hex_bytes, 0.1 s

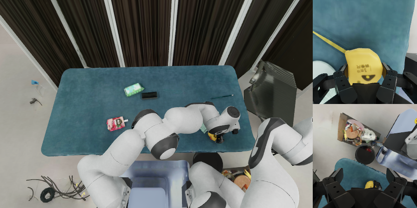R 527 910 241, -4 100 -1, -89 -4 -45, 85. L 371 1180 423, -1 100 -2, 7 -2 -100, 62. Camera 1209, -1 87 49, 100 1 0

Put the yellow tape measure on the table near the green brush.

800800800800800800000800802812800800800BE6
